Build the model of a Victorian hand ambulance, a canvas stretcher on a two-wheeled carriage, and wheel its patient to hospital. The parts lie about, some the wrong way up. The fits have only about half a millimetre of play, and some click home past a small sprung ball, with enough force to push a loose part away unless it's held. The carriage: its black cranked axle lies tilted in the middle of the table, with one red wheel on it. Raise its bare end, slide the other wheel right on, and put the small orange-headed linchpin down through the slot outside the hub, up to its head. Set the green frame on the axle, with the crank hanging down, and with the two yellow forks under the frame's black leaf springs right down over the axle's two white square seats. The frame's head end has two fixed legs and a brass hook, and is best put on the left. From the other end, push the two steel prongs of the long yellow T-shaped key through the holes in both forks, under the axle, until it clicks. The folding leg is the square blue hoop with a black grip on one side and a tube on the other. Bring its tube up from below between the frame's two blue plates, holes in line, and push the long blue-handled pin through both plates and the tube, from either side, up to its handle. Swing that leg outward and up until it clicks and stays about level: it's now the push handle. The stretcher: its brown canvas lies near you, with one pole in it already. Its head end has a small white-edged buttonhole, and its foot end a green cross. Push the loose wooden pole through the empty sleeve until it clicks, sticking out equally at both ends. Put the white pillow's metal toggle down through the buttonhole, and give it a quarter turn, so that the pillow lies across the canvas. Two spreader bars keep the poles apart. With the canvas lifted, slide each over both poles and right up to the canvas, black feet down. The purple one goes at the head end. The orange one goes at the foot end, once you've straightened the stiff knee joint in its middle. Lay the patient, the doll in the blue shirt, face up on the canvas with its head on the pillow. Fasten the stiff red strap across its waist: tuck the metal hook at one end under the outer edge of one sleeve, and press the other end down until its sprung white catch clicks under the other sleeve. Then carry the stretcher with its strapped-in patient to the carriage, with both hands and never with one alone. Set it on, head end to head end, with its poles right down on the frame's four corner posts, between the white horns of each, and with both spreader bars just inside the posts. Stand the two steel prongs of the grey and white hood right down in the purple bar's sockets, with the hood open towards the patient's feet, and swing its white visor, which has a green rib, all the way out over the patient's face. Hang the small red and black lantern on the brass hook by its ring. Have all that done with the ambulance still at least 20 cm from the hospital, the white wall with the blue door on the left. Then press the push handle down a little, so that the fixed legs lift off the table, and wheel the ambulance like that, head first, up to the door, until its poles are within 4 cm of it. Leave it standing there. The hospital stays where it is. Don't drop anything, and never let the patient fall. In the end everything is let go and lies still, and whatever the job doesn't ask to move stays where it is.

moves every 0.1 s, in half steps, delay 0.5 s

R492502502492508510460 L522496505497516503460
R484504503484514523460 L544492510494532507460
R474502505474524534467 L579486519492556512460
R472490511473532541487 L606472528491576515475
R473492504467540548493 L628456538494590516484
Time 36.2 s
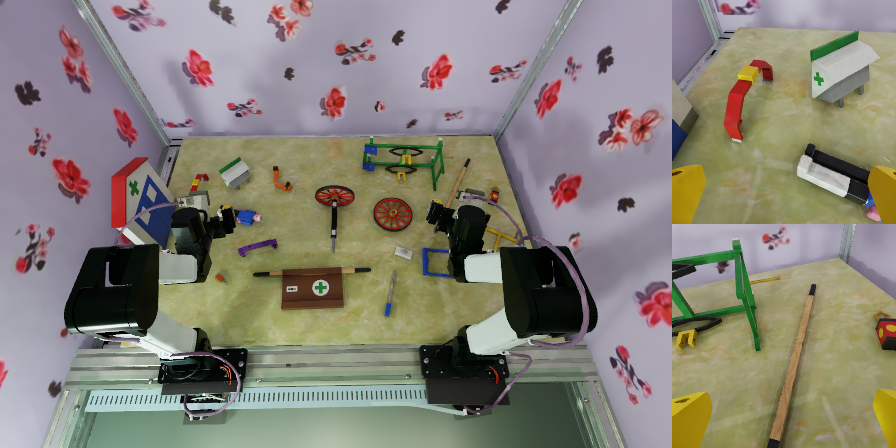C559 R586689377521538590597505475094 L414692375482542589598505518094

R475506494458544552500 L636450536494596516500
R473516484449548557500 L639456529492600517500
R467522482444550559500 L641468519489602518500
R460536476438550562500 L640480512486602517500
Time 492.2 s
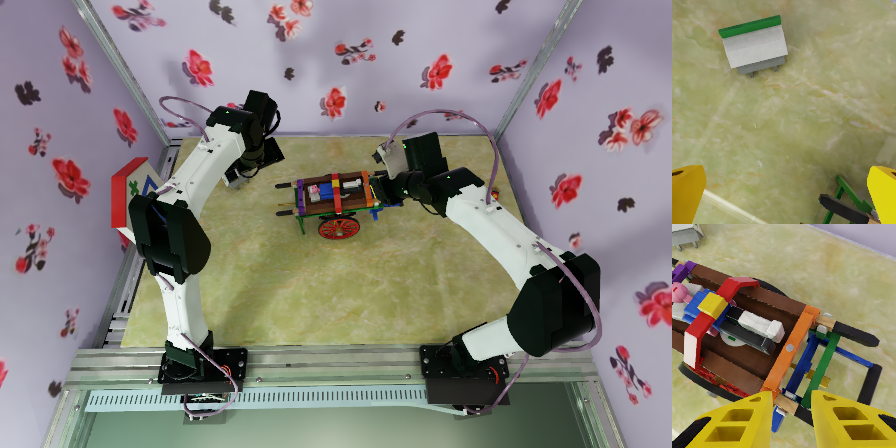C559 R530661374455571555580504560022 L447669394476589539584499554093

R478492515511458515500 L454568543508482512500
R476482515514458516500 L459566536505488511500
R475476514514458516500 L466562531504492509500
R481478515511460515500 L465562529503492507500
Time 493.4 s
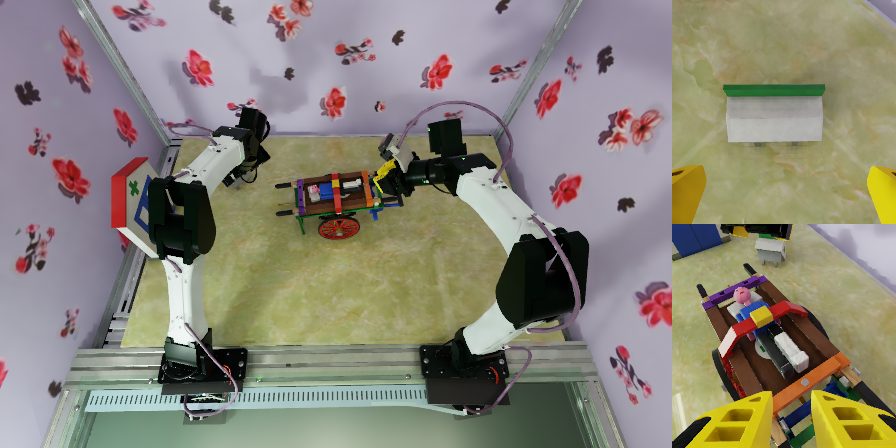C559 R528658378423555532540503592022 L433688409463583542572497569093

R490508483496466515500 L486516504499498507500
R492510484494470516500 L492506502
R493510485492470517500
R494508487491476515500
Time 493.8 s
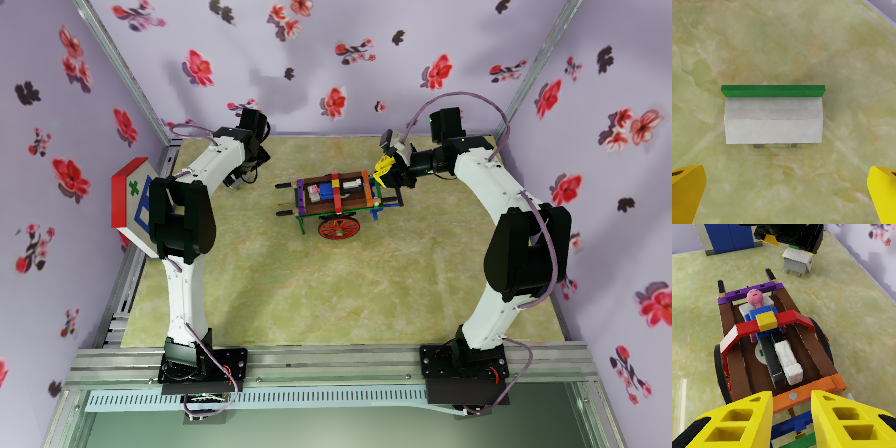C559 R526659381415550514516499599022 L432691409461582541572499570093

R496508486488484512500
R498504481487492510500
R499498487487494510500
R498498490487496510500
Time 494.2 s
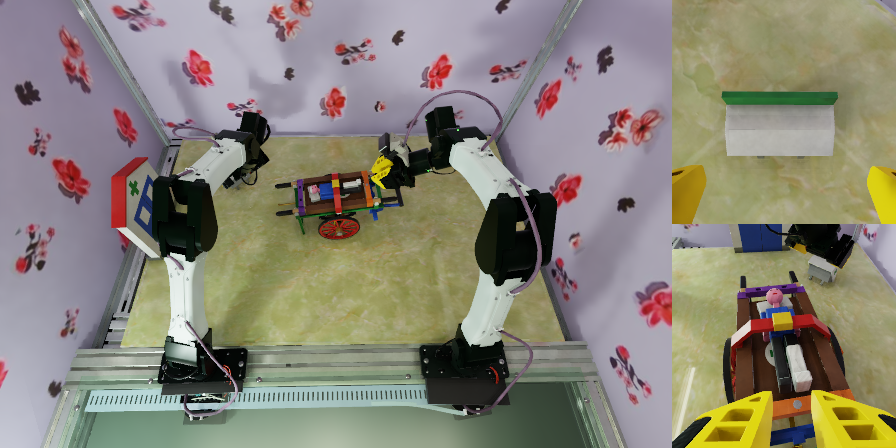C559 R525660381412547505503495600022 L430692410459581541571500571093

R498498492487496510500
R499500494488498508500
R498502496489500505500
R500502496493500503500
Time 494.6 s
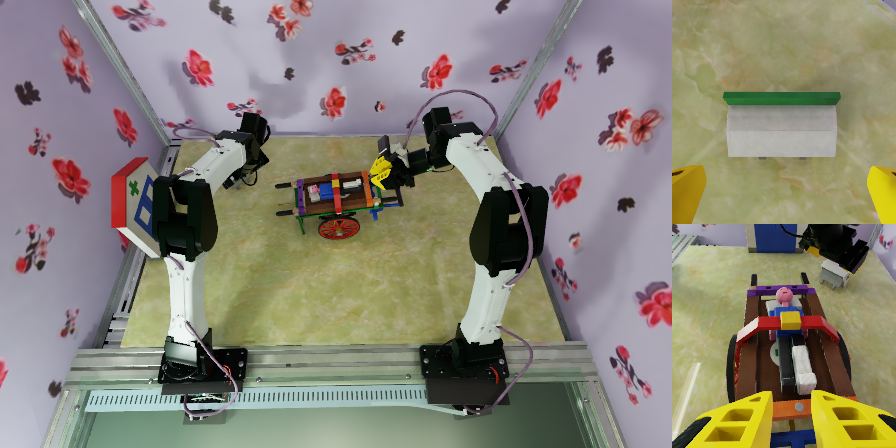C559 R525662380411546500497494600022 L430692410458581541571501571093

hold
hold
hold
hold
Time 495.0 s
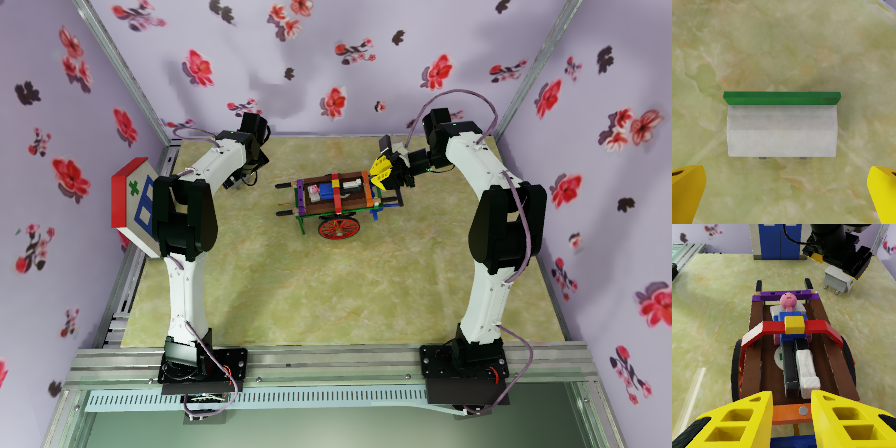C559 R525662379410543497496499600022 L430692410458581541571501571093

hold
L491516509
L481528515
L482530517
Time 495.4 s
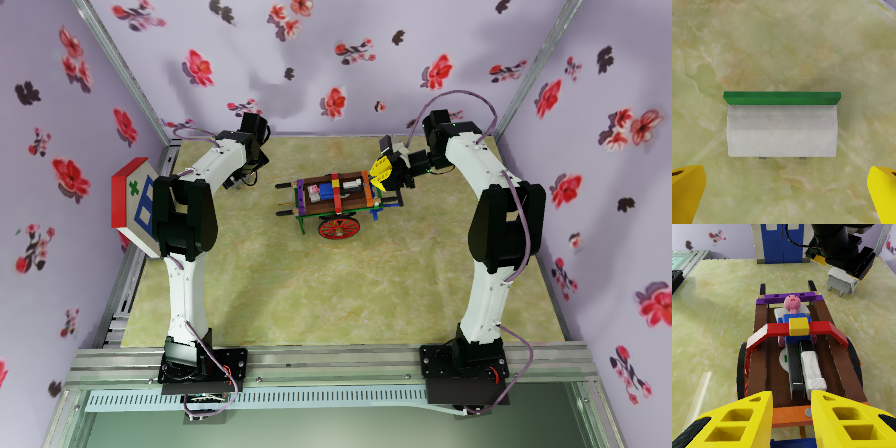C559 R525661379409542496496500600022 L430692410458581541571501570093

L477538517
L479536516
L485528516
L488526517
L490524516
L490524516
L490522516
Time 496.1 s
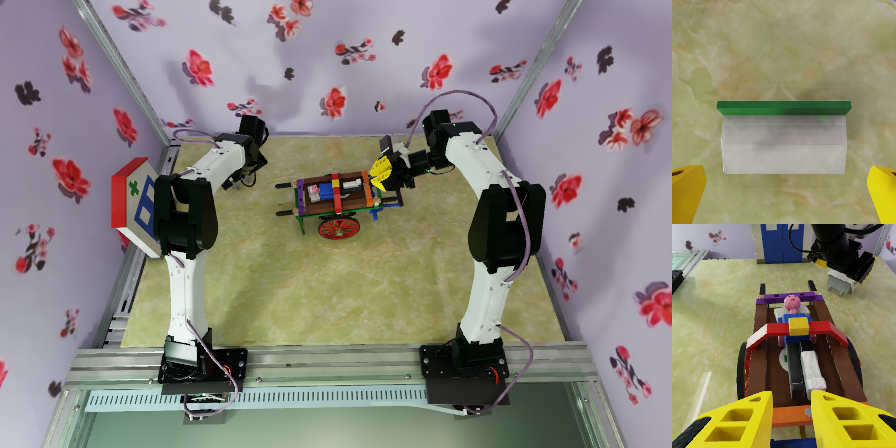C559 R525661379409542496496500600022 L428696411458581541571502571093

L490520516
L491520515
L492516517
L495512513
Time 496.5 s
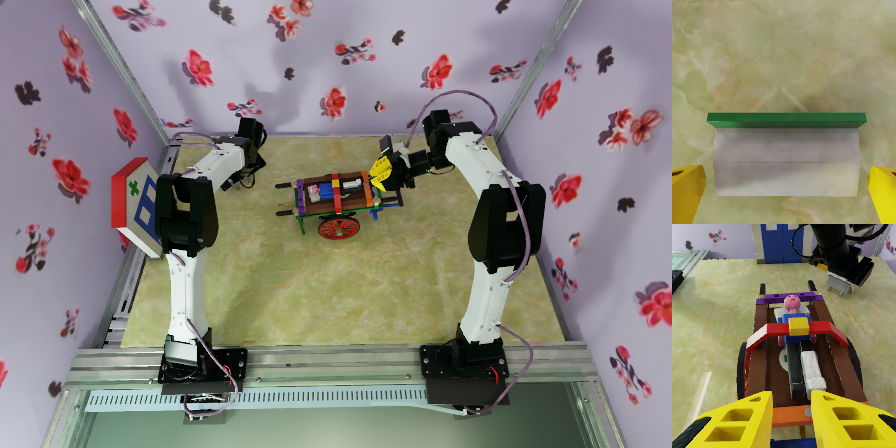C559 R525661379409542496496500600022 L426699413457581540571502570093

L497508512
L501506511
L501504511
L501504511
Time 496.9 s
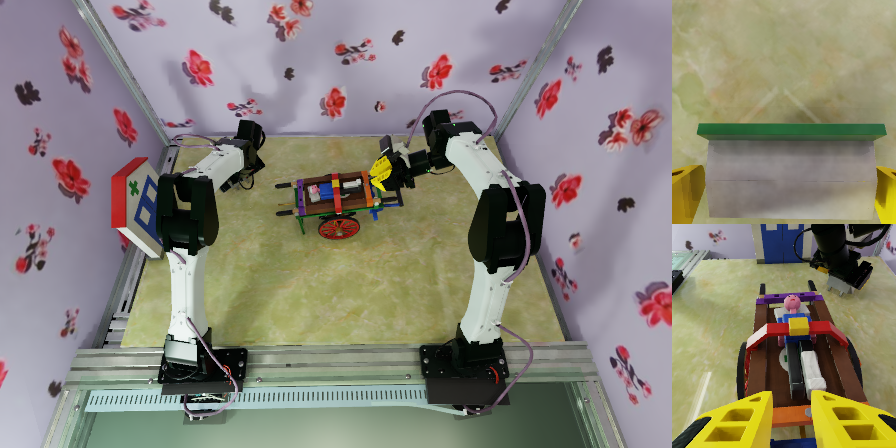C559 R525661379409542496496500600022 L425702414457581540571503571093

L501504511
L500502509
L500498509
L502492508
L502492508
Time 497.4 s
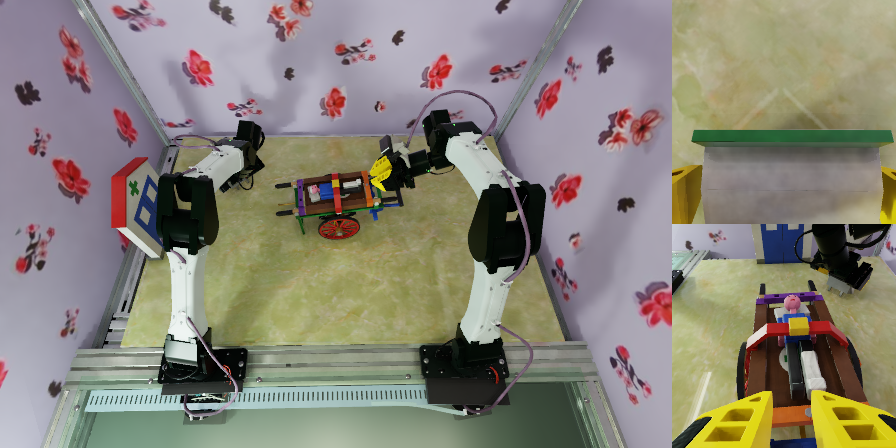C559 R525661379409542496496500600022 L424703414457581540571503570093

L503494505
L501496502
hold
hold
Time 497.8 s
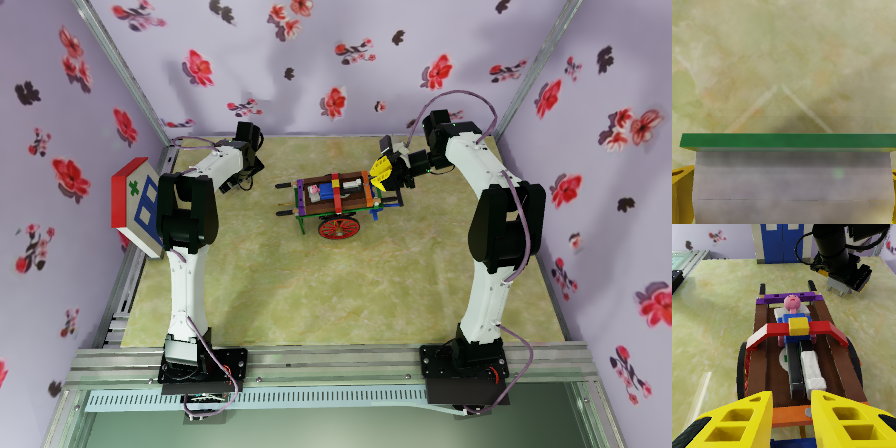C559 R525661379409542496496500600022 L424704414459582540571502570093

hold
L500500500498500501460
L500500500498500501460
L500500500498500501460
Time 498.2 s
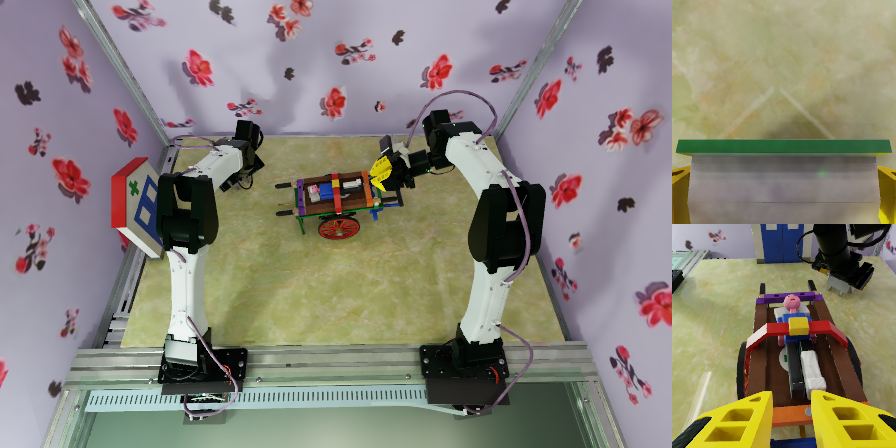C559 R525662379409542496496500600022 L424703415459581541571500570093

L500502496496500502460
L499500494496500502460
L500500496
L500500496
hold
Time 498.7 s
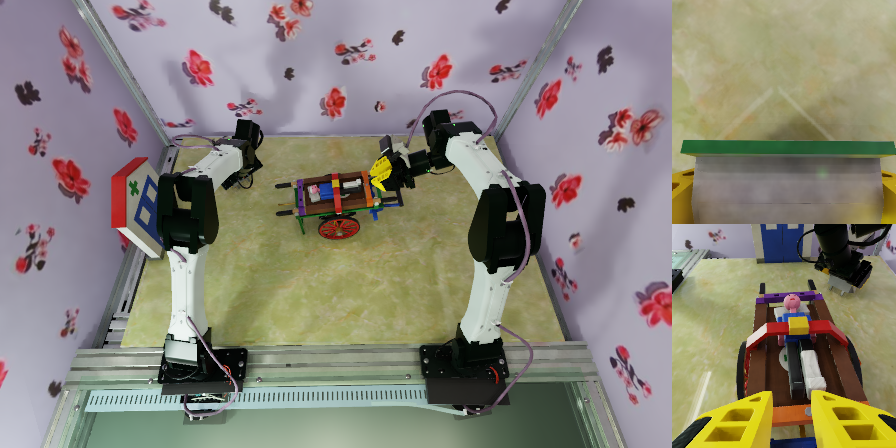C559 R525662379409542496496500600022 L424703416459581542571500570078

hold
hold
hold
hold
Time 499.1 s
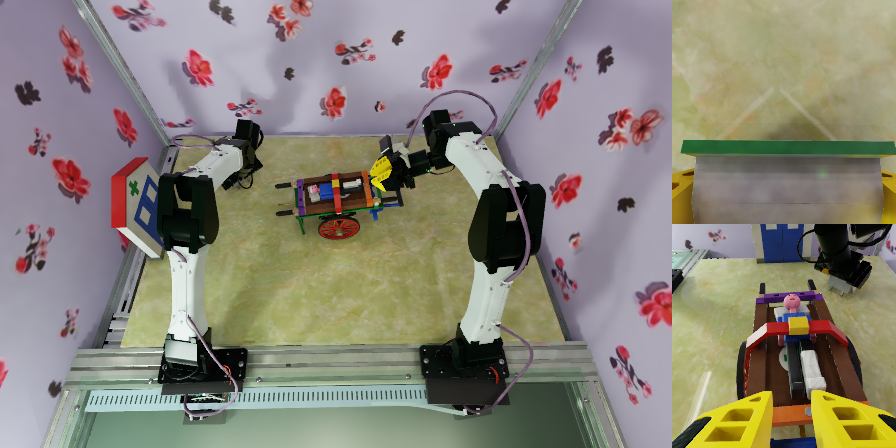C559 R525662379409542496496500600022 L424703415459582541571501570078

L499476498
L500454496
L503446477502516499490
L505444458503530501490
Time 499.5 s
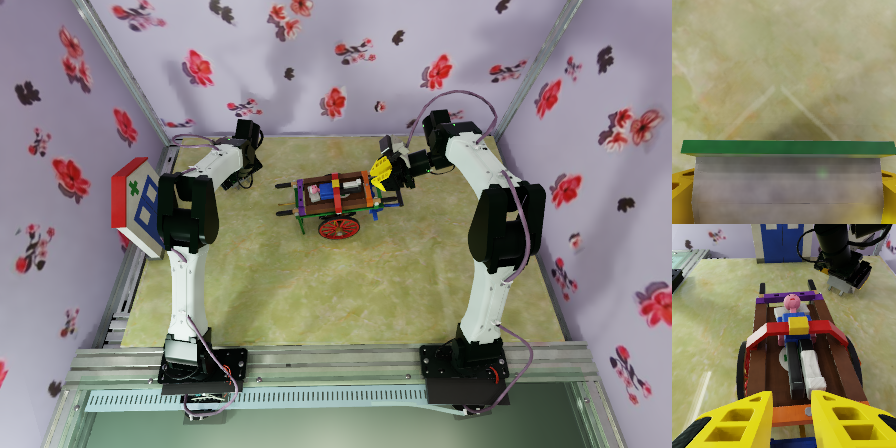C559 R525662379409542496496500600022 L424703415459582540571501570079

L509446439504544500490
L512434446512550497490
L515436456517554494490
L516438462519558493490
L518444463521560493490
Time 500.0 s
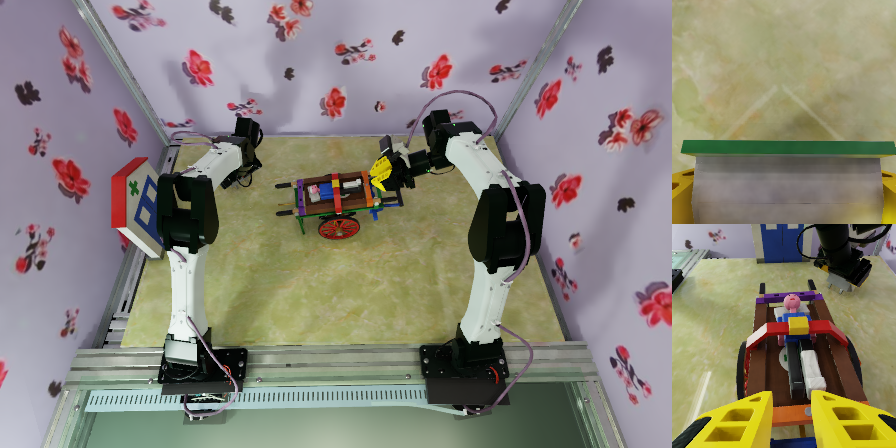C559 R525662379409542496496500600022 L424703411459583538574506567079

L520446462521560493490
L522446461521560493490
L525446458520562491490
L526450457518562492490
